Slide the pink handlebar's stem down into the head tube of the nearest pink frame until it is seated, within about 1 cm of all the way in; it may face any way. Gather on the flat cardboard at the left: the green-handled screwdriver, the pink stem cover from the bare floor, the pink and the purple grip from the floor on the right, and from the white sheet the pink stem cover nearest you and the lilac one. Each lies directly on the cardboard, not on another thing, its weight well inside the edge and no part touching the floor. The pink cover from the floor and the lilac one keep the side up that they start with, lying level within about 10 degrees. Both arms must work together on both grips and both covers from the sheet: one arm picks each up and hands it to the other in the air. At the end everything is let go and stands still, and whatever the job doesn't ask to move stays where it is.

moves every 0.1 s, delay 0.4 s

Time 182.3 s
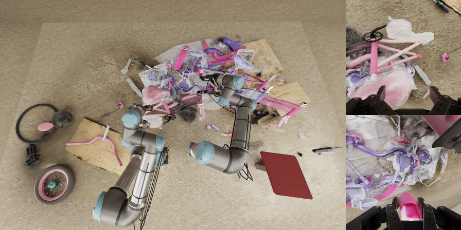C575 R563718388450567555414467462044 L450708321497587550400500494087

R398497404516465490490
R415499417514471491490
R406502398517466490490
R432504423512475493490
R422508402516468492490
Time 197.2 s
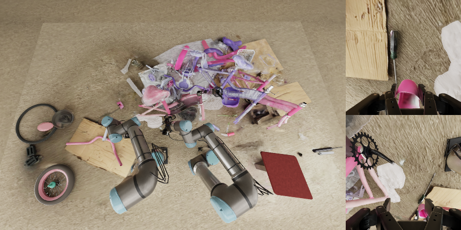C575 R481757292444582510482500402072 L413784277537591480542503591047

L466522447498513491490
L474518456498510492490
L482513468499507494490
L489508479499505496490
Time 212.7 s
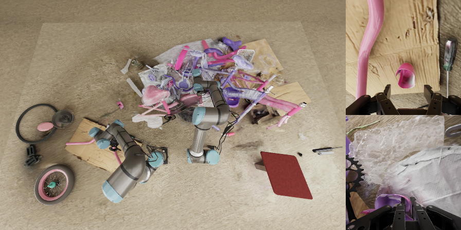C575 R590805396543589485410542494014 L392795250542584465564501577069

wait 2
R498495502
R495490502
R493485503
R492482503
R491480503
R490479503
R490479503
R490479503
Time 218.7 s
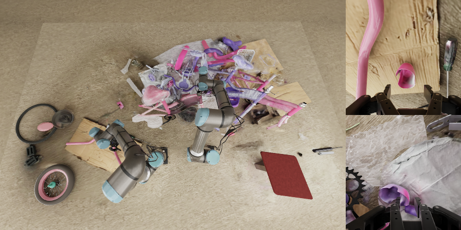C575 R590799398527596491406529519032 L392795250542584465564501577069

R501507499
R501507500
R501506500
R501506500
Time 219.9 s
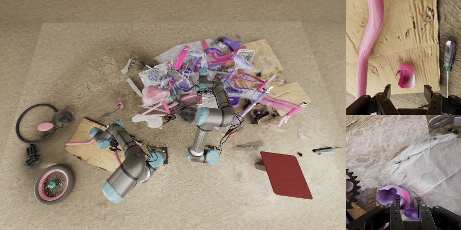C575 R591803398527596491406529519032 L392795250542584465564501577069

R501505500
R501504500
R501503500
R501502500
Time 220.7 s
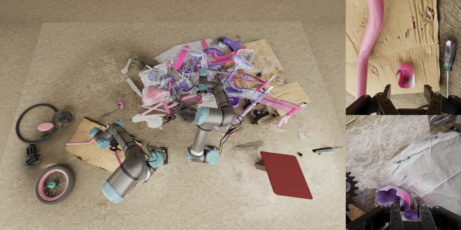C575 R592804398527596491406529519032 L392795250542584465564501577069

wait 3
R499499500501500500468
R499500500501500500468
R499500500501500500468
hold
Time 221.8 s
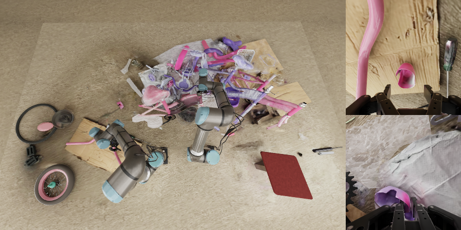C575 R592805398528596492406529519013 L392795250542584465564501577069

hold
hold
hold
hold
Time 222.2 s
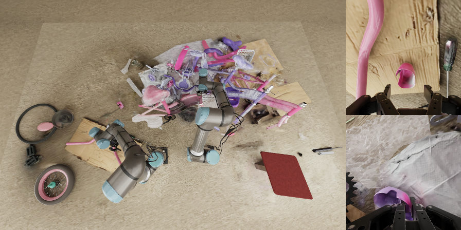C575 R591805398527596492406528519013 L392795250542584465564501577069

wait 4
R498495501
R496490501
R495487501
R495482501
R494480501
R495481501
R494480502
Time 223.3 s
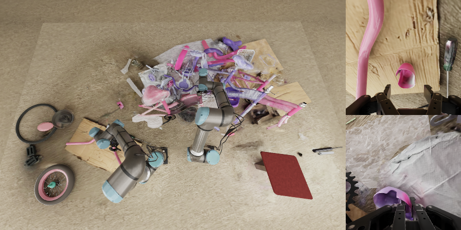C575 R591803398528596492406529519013 L392795250542584465564501577069

R494479502
R494481502
R496485501
R497490500
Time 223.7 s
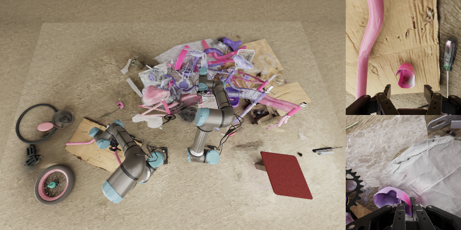C575 R590799398528596492406529519012 L392795250542584465564501577069

R498494500
R499496500
R499498500
hold
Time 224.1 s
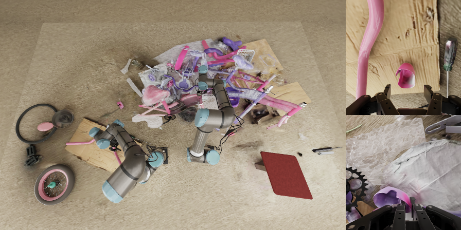C575 R589795399528596492406529519012 L392795250542584465564501577069

hold
hold
hold
hold
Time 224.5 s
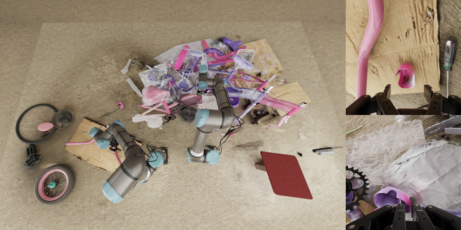C575 R589794399528596492406529519012 L392795250542584465564501577069

hold
R499499500500501501490
R496495500500503501490
R491489501501506501490
R485480501503510502490
R477471501504513503490
R471463501505517504490
R464454500506521504490
R458446498506525505490
R453439495506528505490
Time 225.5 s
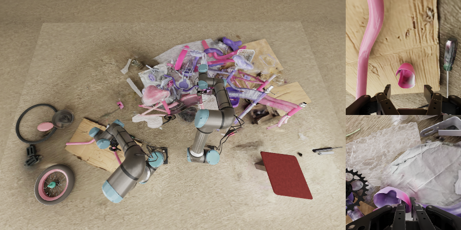C575 R586791399526596491407527525012 L392795250542584465564501577069

R448432491506531506490
R444426486506533506490
R441421481506535507490
R439417476505537507490
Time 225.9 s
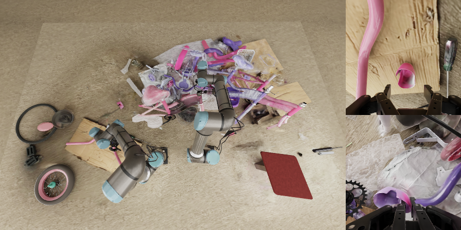C575 R577780399521598492412522542012 L392795250542584465564501577069

R437414470504538508490
R437412465503539508490
R437411460501539508490
R439411455500539507490
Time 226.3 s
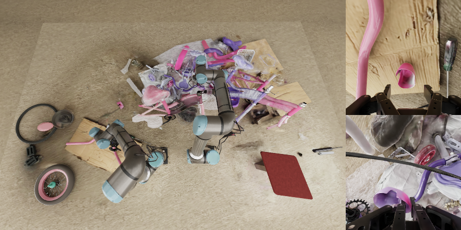C575 R564762395513599492427515566012 L392795250542584465564501577069

R441412450499539507490
R444415447498538506490
R447418444497537506490
R451422443496535506490
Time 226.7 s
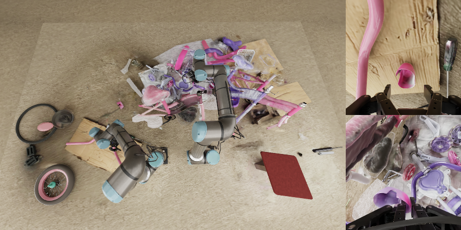C575 R548741387504600492451509587012 L392795250542584465564501577069

R456428443496533505490
R460434445496530505490
R465441448496528504490
R470448453496524503490
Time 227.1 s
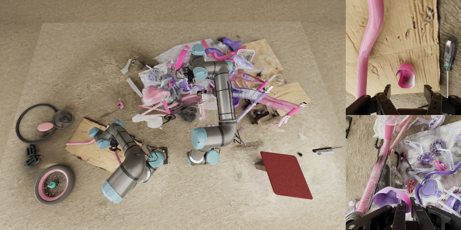C575 R535720375496599490480509598012 L392795250542584465564501577069

R476456459496520503490
R481465467496516502490
R487475476497512502490
R492485484498507501490
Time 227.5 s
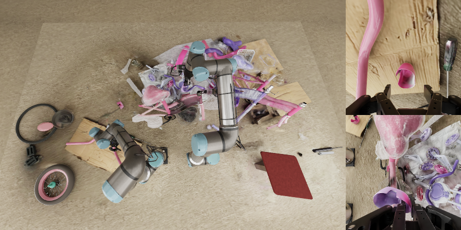C575 R525705362489599489504512599012 L392795250542584465564501577069

R496491491499504501490
R498496495
R499498498
hold
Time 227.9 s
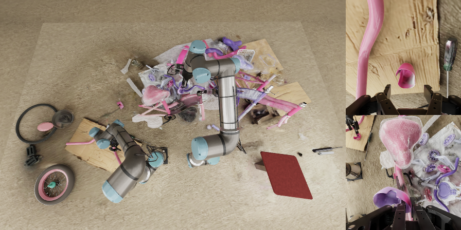C575 R521697354486598488517515597012 L392795250542584465564501577069

hold
R498502499499501499490
R493507496498503499490
R486515491497507499490
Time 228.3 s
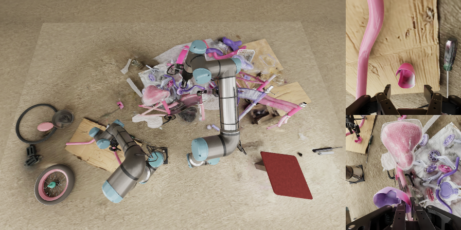C575 R520696353485598487518515597012 L392795250542584465564501577069

R477526486495512498490
R468537478493516498490
R460547469491520497490
R454556460489524496490
R450564451487527495490
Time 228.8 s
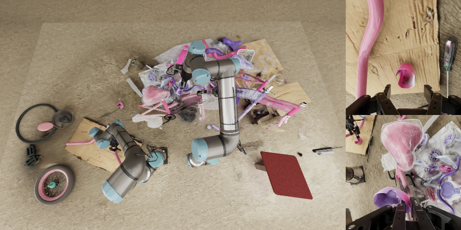C575 R518698352485598486522517596012 L392795250542584465564501577069

R449571443486530493490
R449575434485531492490
R452578427484532490490
R456579421484532489490
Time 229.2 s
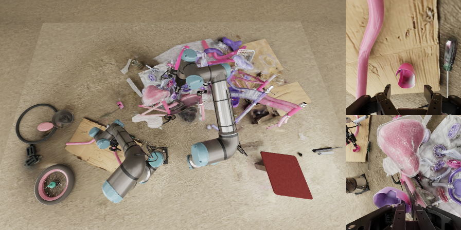C575 R508709344485597481539523589012 L392795250542584465564501577069

R461578418485531488490
R467575417486530487490
R474570419487528487490
R480564424488525487490
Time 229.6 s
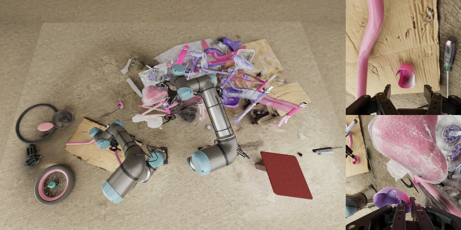C575 R496727328485595473562530572012 L392795250542584465564501577069

R486555432490522488490
R490545443492517490490
R494533458494513493490
R496521473496508495490
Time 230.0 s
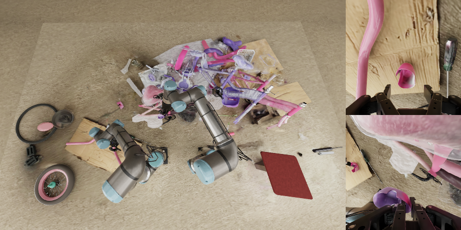C575 R488744309488593465581530551012 L392795250542584465564501577069

R498512484498505497490
R499507492
R500504496
R500502498
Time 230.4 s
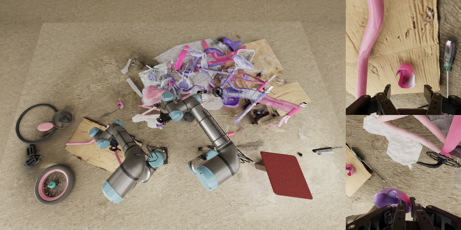C575 R485754296489591460589526537012 L392795250542584465564501577069

hold
hold
hold
hold
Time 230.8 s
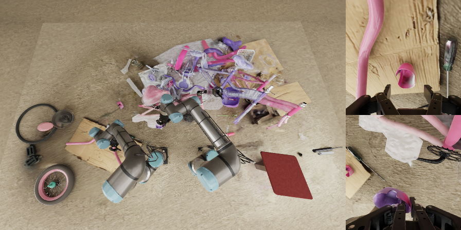C575 R485756294490591460590526535012 L392795250542584465564501577069

L501499502
L504497507501498501500
L508493514501495503500
L513488524501492505500
L519483533502489507500
L526478542502486509500
L533473550503483509500
L541468555504481510500
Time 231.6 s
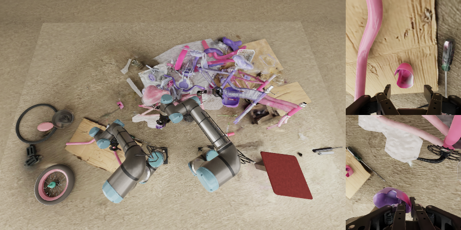C575 R485756294490591460590525535012 L393794252542585466562501579069

L549464559504478509500
L557461560505476508500
L564458559506475506500
L571456557506474504500
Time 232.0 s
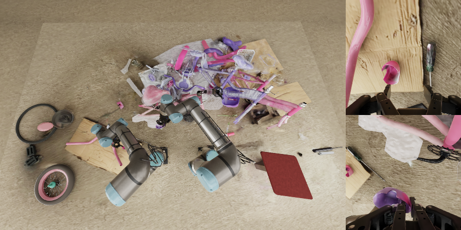C575 R485756294490591460590525535012 L399788262539588473552504586069

L576454553506474502500
L581453547506474499500
L584452540505474496500
L586452533504475494500
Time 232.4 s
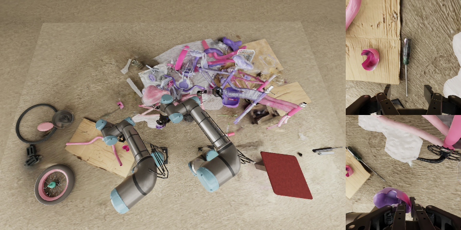C575 R485756294490591460590525535012 L413779277537592484533503594069

L585453525503476491500
L583454517502478490500
L579457510501480489500
L574459504500483488500
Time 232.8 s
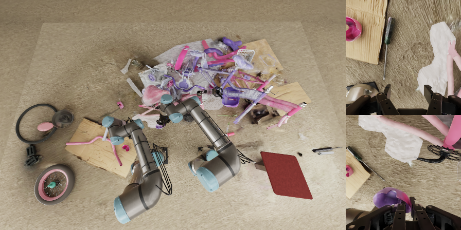C575 R485756294490591460590525535012 L432767288539592497512498599069

L567463499499485488500
L559467496498487488500
L550472494498490490500
L540478494498492491500
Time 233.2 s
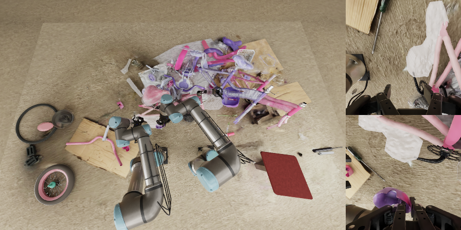C575 R485756294490591460590525535012 L452756292546588507493496600069

L529484494498494494500
L518490496499496496500
L510495497499498498500
L505498499
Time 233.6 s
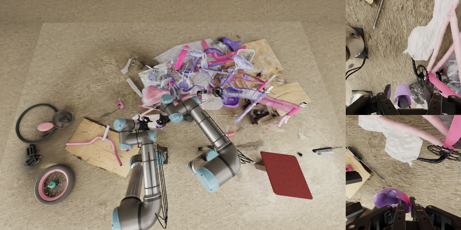C575 R485756294490591460590525535012 L465749291553584511483498599069

L503499499
hold
hold
hold
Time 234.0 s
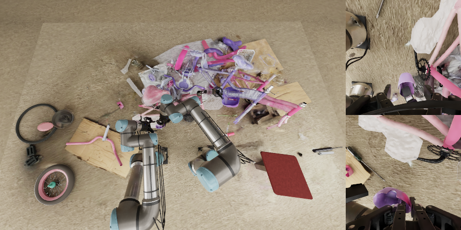C575 R485756294490591460590525535012 L470746291556582512480500598069

hold
hold
hold
L507511503
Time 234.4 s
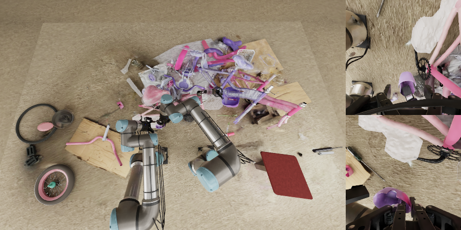C575 R485756294490591460590525535012 L470746290556582511480500598069

L520531506
L527540507
L524535505
L517525503
L510514501
L504507501
L502503501
hold
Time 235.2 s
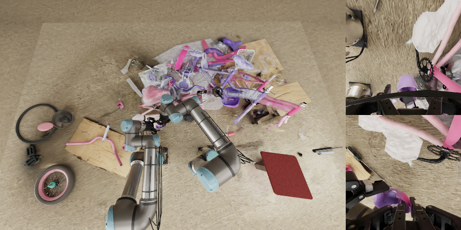C575 R485756294490591460590525535012 L476755292556582511480500598069

hold
L500500500500500500460
L499500500500500500460
L499500500500500500460
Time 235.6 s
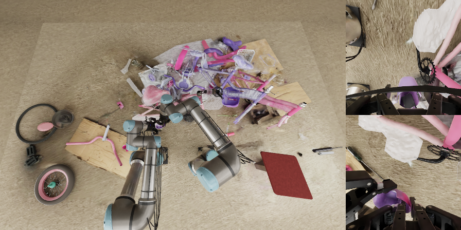C575 R485756294490591460590525535012 L477756292556582511480500598069

hold
L499500500500500500460
L500500499500500499460
L500500499500500500460
